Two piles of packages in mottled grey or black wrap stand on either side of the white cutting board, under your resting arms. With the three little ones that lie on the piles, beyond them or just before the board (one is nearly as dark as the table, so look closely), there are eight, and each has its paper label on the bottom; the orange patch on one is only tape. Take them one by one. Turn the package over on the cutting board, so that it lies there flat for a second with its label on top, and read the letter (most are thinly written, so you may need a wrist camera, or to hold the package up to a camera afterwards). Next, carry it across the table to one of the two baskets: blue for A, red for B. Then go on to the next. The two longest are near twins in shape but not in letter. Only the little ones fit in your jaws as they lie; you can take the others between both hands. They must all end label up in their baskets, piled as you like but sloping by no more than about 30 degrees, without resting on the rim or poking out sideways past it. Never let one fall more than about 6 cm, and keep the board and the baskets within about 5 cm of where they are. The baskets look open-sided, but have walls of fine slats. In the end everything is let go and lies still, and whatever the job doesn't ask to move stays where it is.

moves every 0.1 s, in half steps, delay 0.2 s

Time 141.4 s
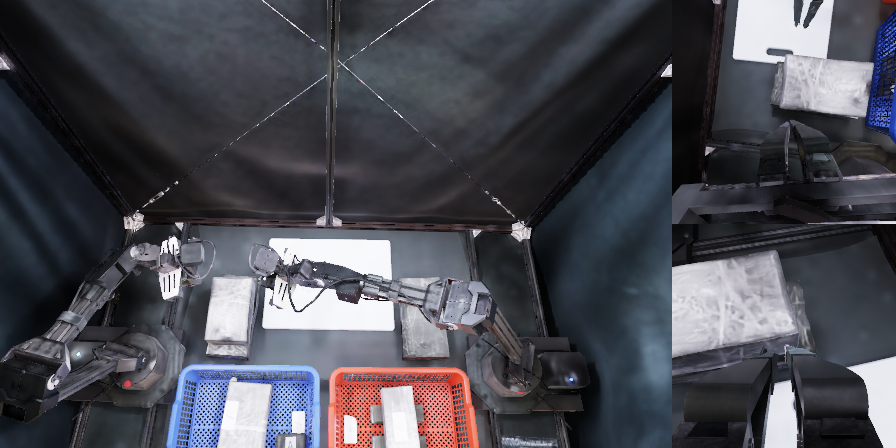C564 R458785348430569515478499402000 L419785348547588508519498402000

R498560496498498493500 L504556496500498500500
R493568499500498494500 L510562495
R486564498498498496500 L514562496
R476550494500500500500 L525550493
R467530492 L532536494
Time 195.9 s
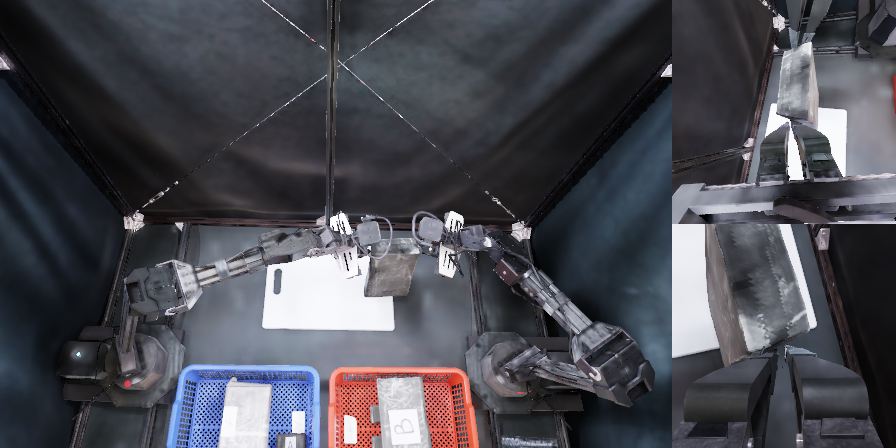C564 R557764365450582529476519405000 L525767364562573528522518404000

R389486516522490509500 L453476498520508505500
R389484516522490509500 L456476501520508502500
R390480517522490509500 L461476505521510497500
R390478517523488507500 L464474508521510495500
R392478519523488507500 L464476508519510493500
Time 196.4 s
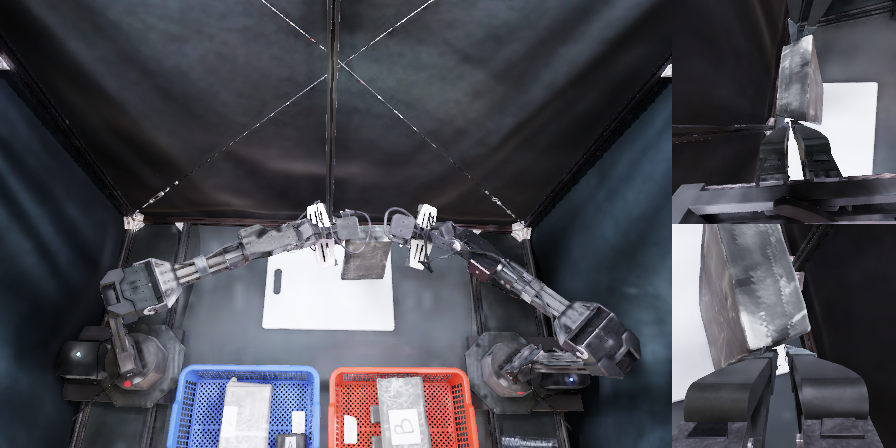C564 R541764374449575541476533409000 L509766373554575539521533408000

R390476517523488507500 L466476507519508493500
R391482510522490509500 L469484502518508495500
R395488503519490509500 L473492494517510496500
R405500477515488508500 L483504471511512497500
R415512454510486507500 L492514452507512495500
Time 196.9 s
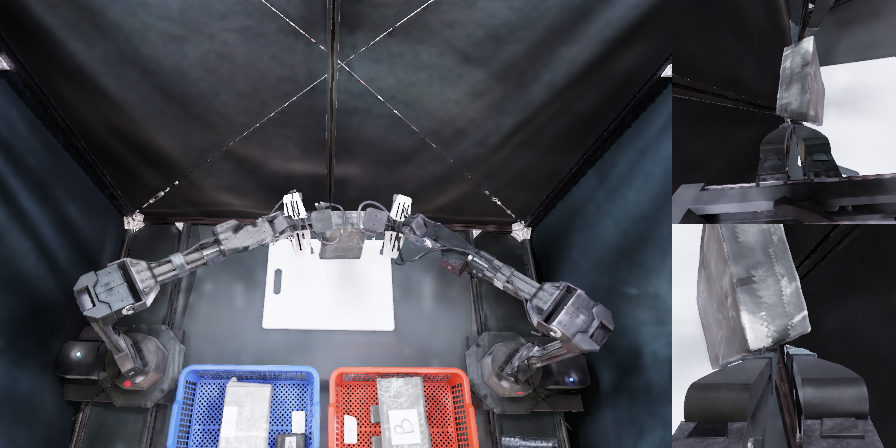C564 R527764384448569550476545414000 L494765383553569549521545413000

R432514423504486504500 L506516425501512496500
R442514400499484501500 L516520401497512497500
R454518378492482500500 L523528381489516501500
R459512369486480501500 L527532374483518504500
R462516369480480501500 L529538372478518504500
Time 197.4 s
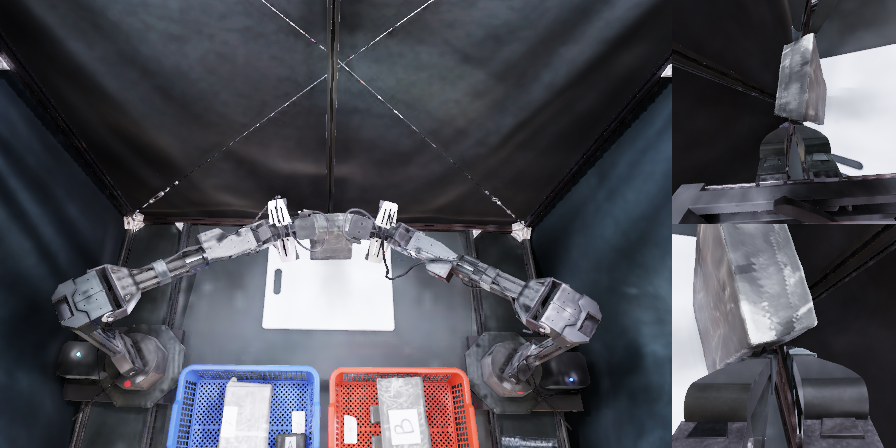C564 R520767381448567553475547415000 L487766379554567551522548415000

R464522366477480501500 L527546371473520506500
R466526370477478501500 L526554373473520506500
R466530370475478501500 L524560374471520506500
R468538374473480503500 L523568378471520506500
R471542383473480503500 L527566380470522503500
